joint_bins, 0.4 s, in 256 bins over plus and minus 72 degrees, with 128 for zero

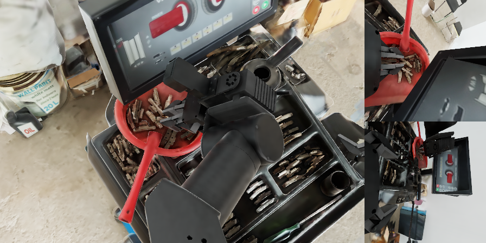R joints 45 -8 -7 -148 -9 26 7, 356 -231 153, 95 15 -26, 16 -99 1, 107. L joints -78 6 -107 -73 134 -31 89, 576 48 107, 50 45 -74, 68 -73 1, 17. Camera 292 234 809, 34 -26 -90, -58 -81 1

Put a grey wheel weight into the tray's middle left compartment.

128 128 128 128 128 128 128 255 126 125 121 130 135 125 123 40
